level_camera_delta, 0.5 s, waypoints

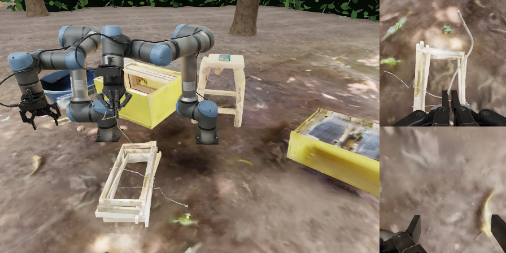R -638 568 887, -1 100 1, -92 0 -38, 82. L -277 441 762, 3 87 -50, -100 0 -6, 5. Camera 854, 0 54 84, 100 0 0

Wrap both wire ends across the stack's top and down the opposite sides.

R420491527499507500506 L372599474524567495495
